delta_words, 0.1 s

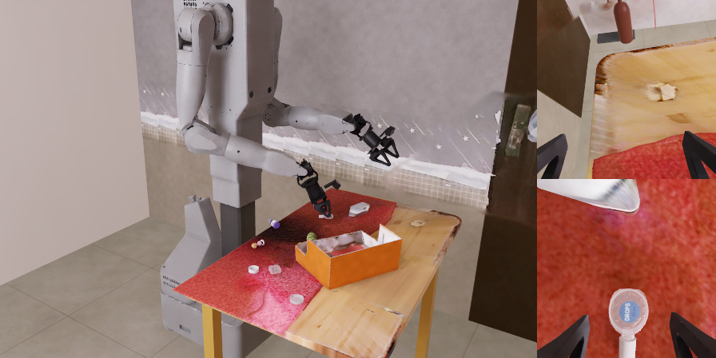R 239 856 1947, 48 88 4, 9 0 -100, 62. L 515 656 2034, 69 61 -39, -58 14 -81, 89. Base. Head 0 66. Camera 884, 0 34 94, 100 0 0

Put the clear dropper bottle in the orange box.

R right 2 down 6 tipaway 0 close 1 L right 0 tipaway 0 B500500500
